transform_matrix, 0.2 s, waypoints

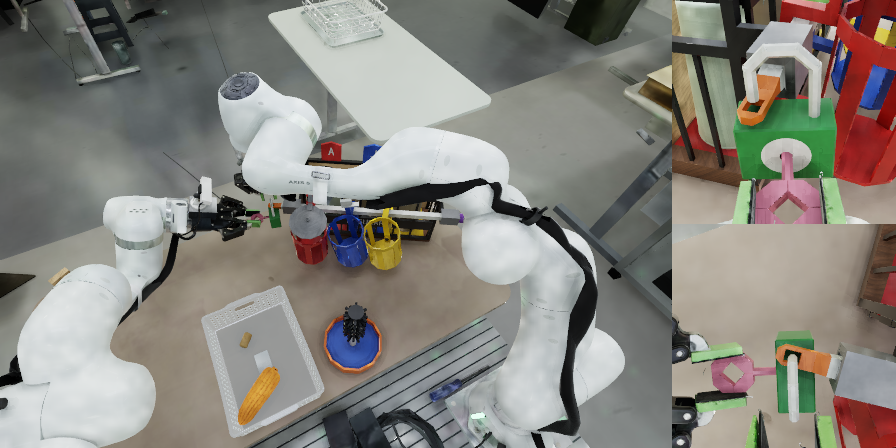R 638 -76 249, 17 -6 -98, -27 -96 1, 22. L 659 -33 151, -24 -92 -31, -97 25 0, 32. Camera 21 49 943, 53 -27 -80, -45 -89 0
right matrix: 0.949 -0.269 0.167 0.638 -0.263 -0.963 -0.056 -0.076 0.175 0.009 -0.984 0.249; gripper: 0.022
left matrix: -0.075 -0.969 -0.235 0.659 -0.297 0.247 -0.922 -0.033 0.952 0.001 -0.307 0.151; gripper: 0.032

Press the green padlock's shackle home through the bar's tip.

right matrix: 0.948 -0.270 0.166 0.638 -0.264 -0.963 -0.055 -0.076 0.175 0.008 -0.985 0.249
left matrix: -0.076 -0.969 -0.236 0.661 -0.297 0.248 -0.922 -0.033 0.952 0.000 -0.306 0.151; gripper: 0.000
